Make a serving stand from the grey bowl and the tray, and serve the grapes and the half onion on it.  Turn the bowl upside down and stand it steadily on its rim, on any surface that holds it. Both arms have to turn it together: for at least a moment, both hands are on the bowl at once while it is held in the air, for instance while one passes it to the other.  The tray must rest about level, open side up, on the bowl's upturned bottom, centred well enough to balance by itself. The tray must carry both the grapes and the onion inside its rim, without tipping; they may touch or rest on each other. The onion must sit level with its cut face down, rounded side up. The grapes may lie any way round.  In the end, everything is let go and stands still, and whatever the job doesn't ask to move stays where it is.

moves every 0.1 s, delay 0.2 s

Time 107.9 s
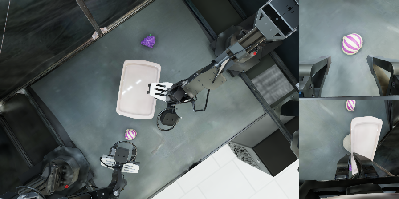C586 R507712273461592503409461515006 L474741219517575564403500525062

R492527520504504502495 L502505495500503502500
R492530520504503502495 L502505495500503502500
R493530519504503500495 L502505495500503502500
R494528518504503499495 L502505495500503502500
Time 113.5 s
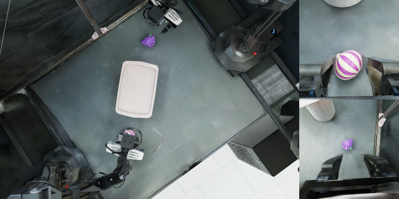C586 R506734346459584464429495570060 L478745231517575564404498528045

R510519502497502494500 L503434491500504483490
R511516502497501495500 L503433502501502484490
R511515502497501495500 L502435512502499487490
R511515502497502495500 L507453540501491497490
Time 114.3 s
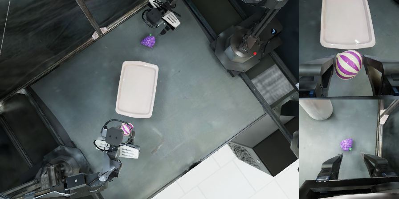C586 R505737346459584464430495571060 L479709244523571567403513520045

R511514503497502495500 L514503571496489509490
R510514503497502495500 L512510552498493505490
R511514503497502495500 L509516534499496502490
R510513502497501495500 L509514515
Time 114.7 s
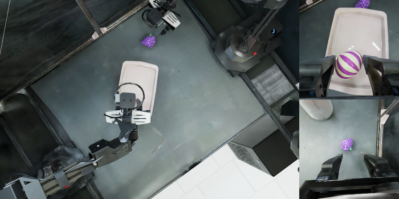C586 R505738346459584464430496571060 L482710268501576566400499503045

R511514503497502495500 L508508508
R510513503497502495500 L508501504
R510514502497501495500 L506498503
R511514503497502495500 L505497502
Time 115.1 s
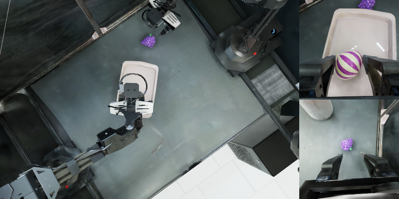C586 R505738346459584464430496571060 L483716274498577564400497501045

R510514503497502495500 L504497503
R510513503497502495500 L504496503
R510513503497502495500 L505496502
R511514503497502495500 L504497502
R511514503497502495500 L504497502
R511514503497502495500 L504497502
R510513503497502495500 L504496502
R511514503497502495500 L505496502
R510513503497502495500 L504497502
R511514502497501495500 L504497502
R511514503497502495500 L504497502
R511514503497502495500 L504496502
R510515502497502495500 L505498502
R511518500497502495500 L505499502
R510522497497501495500 L505503503
R510527495496502495500 L506505503
R510532491496502495500 L505508504
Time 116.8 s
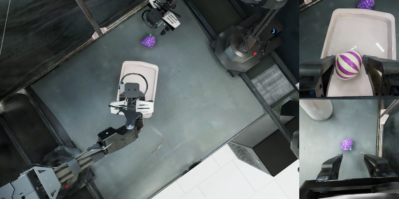C586 R505738345459584464430496571060 L483717274499576565400497501045

R510536489497502495500 L504509503
R506533487497501495500 L503509502
R503529486497501494500 L500508501
R501523487497501494500 L500507500
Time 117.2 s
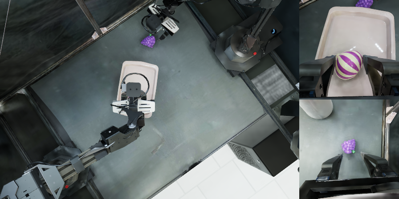C586 R504744342458583464430496571060 L485719275500576565400498502045

R499519488497502495500 L499505499
R497516492498502496500 L499504499499500500516
R498514495498502496500 L498504499499500501516
R500513499498502496500 L498503499499500500513
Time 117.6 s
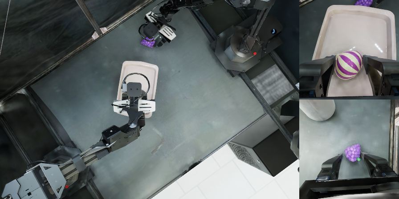C586 R502748335460584463429497570060 L485721276500576565400498502047

R503513501498502495500 L499502499
R505513504498503496467 L499502499
R506513504498502496467 L499502499
R507513505498502496473 L499499496
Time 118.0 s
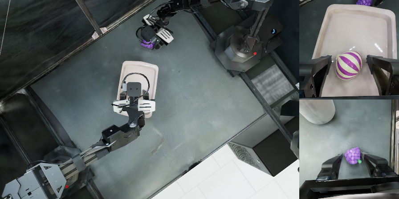C586 R499748333460584463429497571057 L485721276500576565400499501060

R508514505498501495473 L499496494
R508515505498501495473 L499486487500500501500
R508515505498501496490 L500478481
R509511506497502496490 L501467473
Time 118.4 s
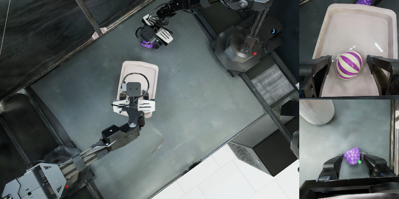C586 R499748333459584464430497571055 L485721275499576565400498500060

R510506505497502495490 L501460469
R511495507498502495490 L479462480499495496500
R511483510498502496490 L458467494498490493500
R511463512500502500490 L436478509498484492500
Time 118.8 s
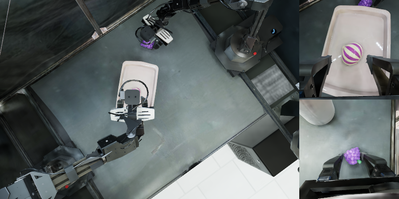C586 R499748333460584463430498571055 L483711267498576565400498500060

R510449515501503503490 L426487516498480492500
R510439515502504507490 L424491518498478491500
R511435515503506509490 L425492518499477490500
R505440498502502507490 L426493517500476490500
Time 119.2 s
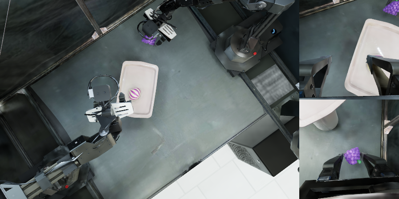C586 R501732333457582464430495571055 L462703270493578562402507480060

R500449480500498504490 L427493517501475490500
R490468458499492497490 L427493517501474490500
R483482444498488493490 L426493518502473490500
R480498438498486489490 L428494517503473491500
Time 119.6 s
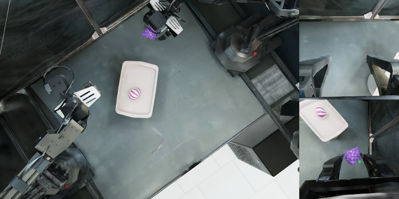C586 R501709328448578465431486571055 L435699277484579559415519451060

R478508438499486487490 L429494518503474492500
R478515443500489487490 L439492517503478493500
R478519447501491488490 L448492517504480493500
R483527466502495491490 L466494513503487495500
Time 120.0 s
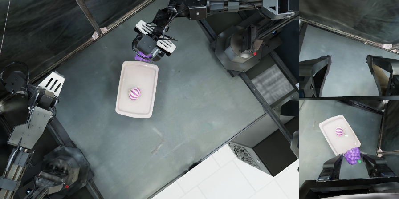C586 R494704303462580455418493557055 L409697282472579554439529426060

R488533484502498493490 L478495510502492497500
R492531501502501495490 L491497507501497498500
R493525509501503496490 L498498506
R496520511501503496490 L502499505
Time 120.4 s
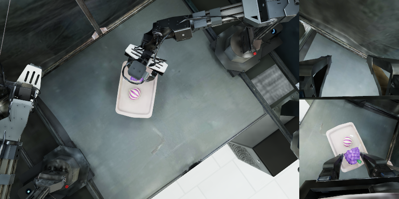C586 R490709288471583452413498549055 L396696285468579551453534418060

R498518511501502496490 L502499504
R499516511501502496490 L502499504
R499516511501502495490 L501498504
R499516511501502495490 L501498504
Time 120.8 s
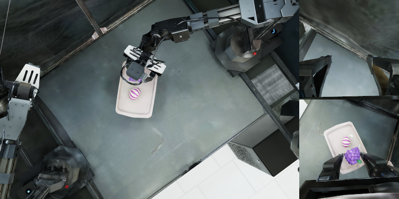C586 R489710288471583453413498550055 L396696286468580551454534418060

R499516511501502495490 L501498504
R499515511501502496490 L502499504
R499515511501502495490 L502498504
R499515511501502496490 L502498504
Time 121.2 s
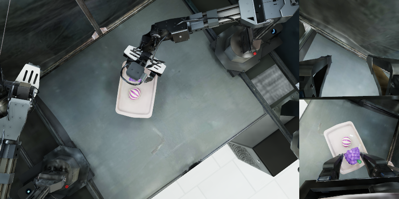C586 R489711288471583453413498550055 L396696286468580551454534418060

R499515511501502496490 L502498504
R498514511501502496490 L501498504
R499514511501502496490 L501498504
R499515511501502496490 L501498504
R499515511501502496490 L502498504
R499514511501502496490 L502499504
R499514511501502496490 L502499504
R499515511501502496490 L502499504
R499514511501502496490 L502498504
R499515511501502496490 L501499504
R499514511501502496490 L501498503
R499516511501502496490 L501499504
R499517510500502496490 L501499504
R499522510500502495490 L502499503
R499527510501503495490 L501498504
R500532510501503495490 L502499504
R500534509501502495490 L501498503
R501532509501502495490 L501498503
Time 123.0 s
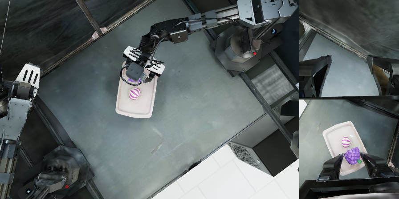C586 R488712287470583452413498550055 L396696286468580551454534418060

R502531510501502495490 L502498504
R502528510501502495490 L502498504
R502526510501502495490 L502498504
R502524510501502495490 L502498503
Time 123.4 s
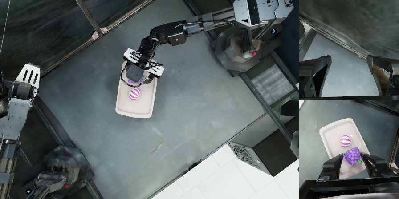C586 R488717287470583452413497550055 L396696286468580551454534418060

R502522511501502495490 L502498504
R503519510501502495514 L501499504
R503519511501502495506 L502499504
R503518510501502495505 L501498503
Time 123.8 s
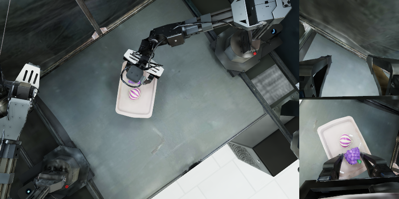C586 R488720287470583453413497550055 L396696286468580551454534418060

R503518510501502495500 L502499503
R503517510501502495500 L501497504
R503518511501502494500 L502498504
R504515513501502494500 L502499504
R505512514501502495500 L501498503
R506505519501502495500 L501498504
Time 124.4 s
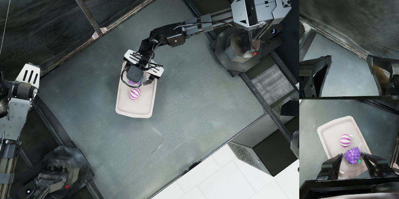C586 R488720287470583453413498550060 L396696286468580551454534418060

R508497524500502495500 L502499504
R511486531500503496500 L501498504
R511480535501504497500 L502498504
R511481534501503497500 L501498504
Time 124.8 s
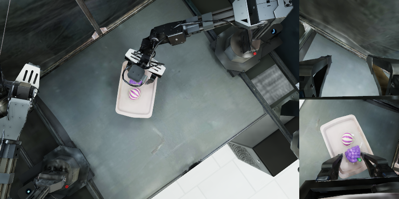C586 R490718288473583452413500548060 L396696286468580551454534418060

R511485530501503497500 L502498504
R508492526501503497500 L501498503
R505497521501503497500 L501498504
R503503517501503497500 L501499503
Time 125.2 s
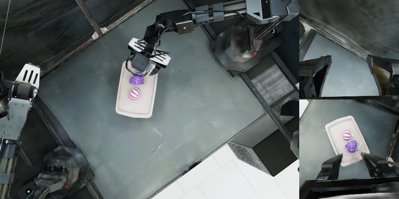C586 R494709295473583452413499549060 L396696286468580551454534418060

R500506515501503497500 L502499503
R500507514500503497500 L501499502
R500508514500504496500 L501499502
R500508514500504497500 L501499502
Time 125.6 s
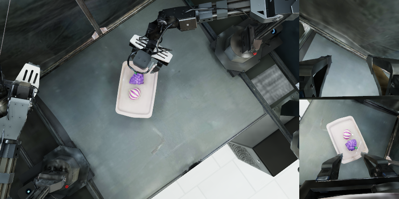C586 R495707296472583452413499548060 L396696286468580551454534418060

R499507514501503497500 L501499502
R499507514501503497500 L501499502
R499508514501503497500 L501499502
R499508513500503497500 L501499502
R499508513500503497500 L501499502
R499508513500504497500 L501499502
R499508514500504497500 L501499502
R499508514500503496500 L501499502
R500508513501503496500 L501499503
R499508513500503497500 L501499502
R498508513500504497500 L501499503
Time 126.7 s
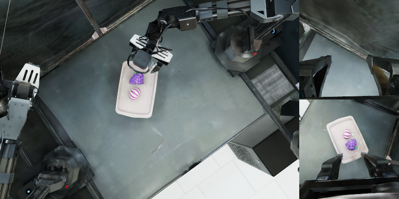C586 R495707296473584452413499548060 L396696286468580551454534418060

R498508513501503497500 L501499503
R498508514501503497500 L501499502
R498508513500503497500 L501499502
R498508513500503497500 L501499502
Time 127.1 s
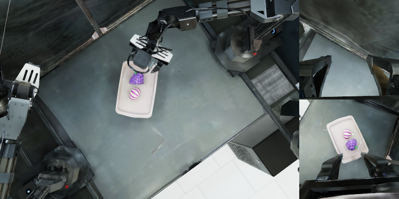C586 R495707296473584452413499548060 L396696286468580551454534418060

R498507513500504497500 L501499502
R498508513500504497500 L501499502
R498507513501503497500 L501499502
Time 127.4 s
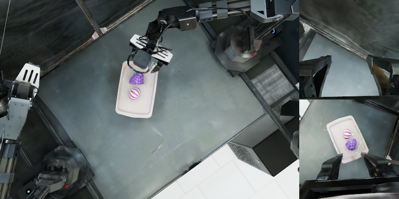C586 R495707296473584452413499549060 L396696286468580551454534418060

done
